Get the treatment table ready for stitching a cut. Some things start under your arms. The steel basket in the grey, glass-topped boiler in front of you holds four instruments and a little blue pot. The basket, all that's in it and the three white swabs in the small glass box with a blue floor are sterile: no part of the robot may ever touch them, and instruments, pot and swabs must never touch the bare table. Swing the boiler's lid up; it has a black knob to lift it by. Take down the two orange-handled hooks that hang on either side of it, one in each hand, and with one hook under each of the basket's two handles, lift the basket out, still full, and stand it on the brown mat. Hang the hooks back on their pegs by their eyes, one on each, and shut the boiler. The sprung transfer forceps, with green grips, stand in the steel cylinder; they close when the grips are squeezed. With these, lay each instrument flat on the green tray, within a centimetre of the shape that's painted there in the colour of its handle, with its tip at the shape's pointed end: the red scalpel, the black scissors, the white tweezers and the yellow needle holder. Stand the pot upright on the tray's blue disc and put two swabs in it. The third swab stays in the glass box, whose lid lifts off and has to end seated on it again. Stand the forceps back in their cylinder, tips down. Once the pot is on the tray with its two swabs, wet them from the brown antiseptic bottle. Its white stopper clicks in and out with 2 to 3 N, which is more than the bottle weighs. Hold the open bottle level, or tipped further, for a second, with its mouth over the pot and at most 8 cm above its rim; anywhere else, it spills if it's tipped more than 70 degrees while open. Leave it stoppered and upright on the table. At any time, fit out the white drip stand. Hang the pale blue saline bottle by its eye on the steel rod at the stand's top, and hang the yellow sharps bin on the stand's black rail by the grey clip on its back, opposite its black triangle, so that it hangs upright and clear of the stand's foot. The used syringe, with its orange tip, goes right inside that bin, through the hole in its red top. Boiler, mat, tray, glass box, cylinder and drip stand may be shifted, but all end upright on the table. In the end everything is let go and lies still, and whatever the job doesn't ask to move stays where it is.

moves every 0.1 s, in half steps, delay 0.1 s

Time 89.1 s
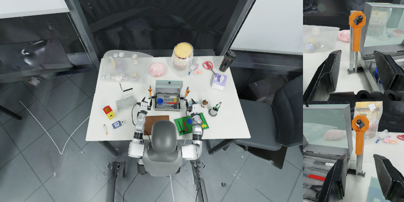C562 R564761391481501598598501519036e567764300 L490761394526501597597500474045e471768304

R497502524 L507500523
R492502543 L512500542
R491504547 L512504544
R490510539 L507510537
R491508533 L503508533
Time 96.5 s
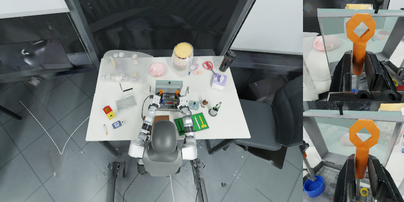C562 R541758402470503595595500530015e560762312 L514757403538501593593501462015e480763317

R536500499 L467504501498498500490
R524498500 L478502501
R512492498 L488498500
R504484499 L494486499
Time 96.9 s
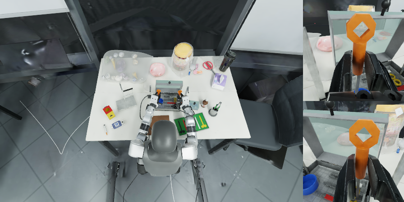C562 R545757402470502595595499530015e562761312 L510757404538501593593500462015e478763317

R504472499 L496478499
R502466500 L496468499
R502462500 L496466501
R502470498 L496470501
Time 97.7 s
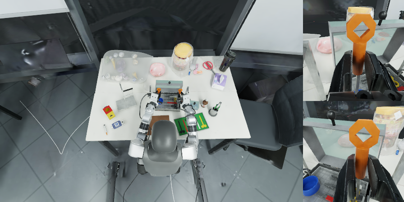C562 R545752402470505595595500530015e563760313 L510752403538503592592500462015e478762319

R504488501 L494490501
R502488500 L496492501
R502490500 L496494501
R502494500 L498496502
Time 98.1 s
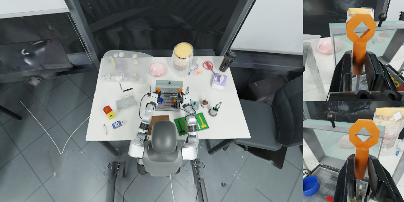C562 R546751402470504595595500530015e563760313 L510751403538502592592500462015e478762319

hold
hold
hold
hold
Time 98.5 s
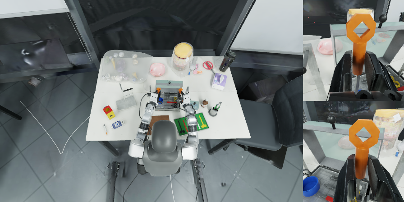C562 R546751402470503595595500530015e563760313 L510751404538502592592500462015e478762319

R500486500 L498486500
R500470500 L498472500
R500460500 L498462500
R498460500 L500462498
R491472480 L491474478
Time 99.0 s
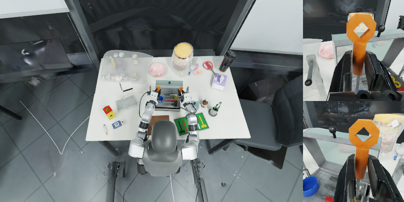C562 R546745402470502595595499530015e564759314 L510745404538501593593500462015e478761320

R481482461498498500490 L482484459
R470494441498494500490 L471494439498502502490
R463504434498492500490 L466500430
R458506429498492500490 L464504426498504502490
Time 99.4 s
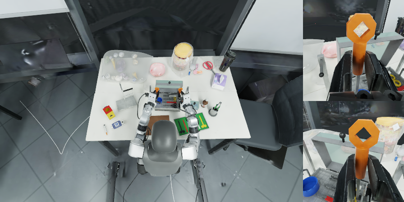C562 R543741395469502595595499531015e565760312 L506742397537501593593501463015e475763317

R456506429498490500490 L467504424498506500490
R454508429498490500490 L465504424
R456510429498490500490 L467506424
R454510427498490502490 L465504424498504500490
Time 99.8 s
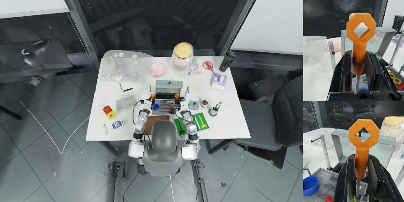C562 R536742383464502593593499536015e564764304 L499742384539502592592501461015e470767308

R454510427498490502490 L465506424498506500490
R454512427496490501490 L465508424498506500490
R454512429496490499490 L464508426
R459520433496490499490 L470514431
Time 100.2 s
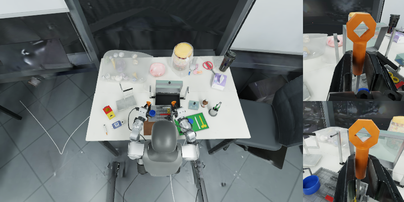C562 R530742371460501592592499540015e563766295 L492743371540503591591501460015e464768295

R467528439496490501490 L480514432
R481536451498494500490 L494512445504500488490
R486536460502494500490e520486432 L501516454505500493490
R485534463504492503490e521482438 L502524462507498497490e501478436
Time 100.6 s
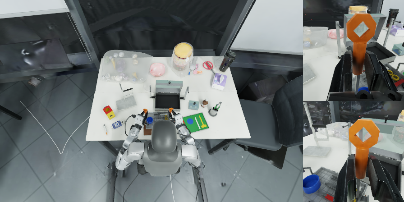C562 R526747362456504590590499544015e564766285 L488748361540504591592500460015e450761280

R488540470499492504490 L503534466e502476444
R493532481497494504490 L501532478
R494528489 L500530488
R493530493 L501530494
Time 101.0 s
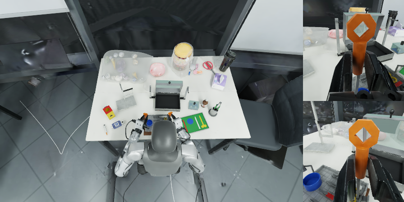C562 R525752358453502588588499547015e567763277 L488752356539501592592500461015e451758271

R495536493 L499536496
R495534493 L499534494
R495530493 L499532494
R495530493 L499530494496498501490
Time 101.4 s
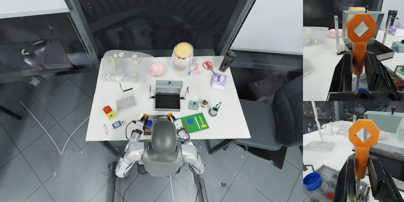C562 R525755358453501588588498547015e567763276 L488755356540500592592500460015e452758271

R495530493 L499530494494498501490e497494493
R495532493 L497532493493498503490e495492493
R495530491492500501490 L497532493492498503490
R495528491492500501490 L495528493492498503490
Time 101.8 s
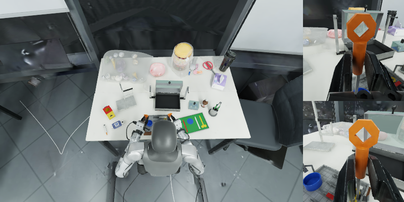C562 R525757358453499588588498547015e566763275 L489757356540498592592501460015e452758270

R495524491492500499490 L497524493492498503490
R497522492492500499490 L495524493492498503490
R497522492492500499490 L495524493492498503490
R497522492492500501490 L495524495492498503490
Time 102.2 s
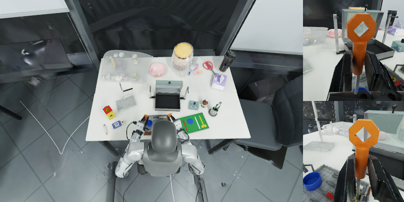C562 R524758358453499588588498547015e566763275 L489758356540499592592500460015e452758270

R497518493494500499490 L497518495493500503490
R498510498 L498510498
R498504498 L498506498
hold
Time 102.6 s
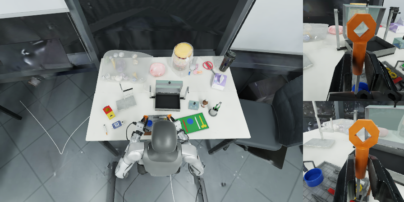C562 R524760357453502588588499547015e565763274 L488760355539502592592500461015e452758270

hold
hold
hold
R492500501 L508500501
R486500500 L516500500
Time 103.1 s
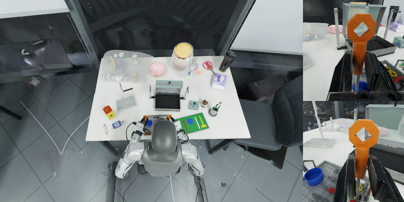C562 R524760357453502588588499547015e565763274 L488760355539502592592500461015e452758270

R480498499 L524500500
R478496499 L526500500
R476496500 L526500502
R476496500 L526500502
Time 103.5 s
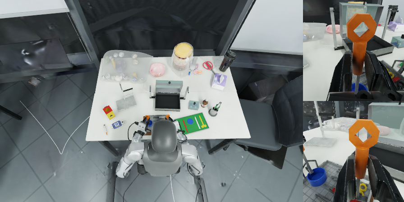C562 R521761357453503588588499547015e564764275 L491760355539502592592501460015e453759271

R483470518 L516480513
R491448533 L509462524
R512434544500502500490 L504450531
R530442547496506501490 L499450532
